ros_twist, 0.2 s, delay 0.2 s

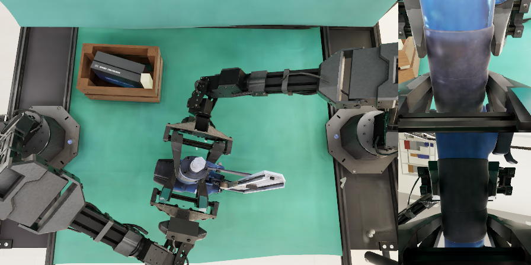R -108 35 197, -98 22 -5, -21 -97 -11, 50. L -94 37 155, 97 -22 -7, -22 -97 -10, 49. Camera -132 21 781, 20 -1 -98, -1 -100 1

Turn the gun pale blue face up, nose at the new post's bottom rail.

right_twist: {linear: {x: 0.000, y: 0.000, z: 0.000}, angular: {x: 0.00, y: 0.00, z: 0.00}}
right_gripper: {position: 0.008}
left_twist: {linear: {x: 0.001, y: -0.001, z: -0.006}, angular: {x: -0.01, y: 0.00, z: 0.00}}
left_gripper: {position: 0.068}
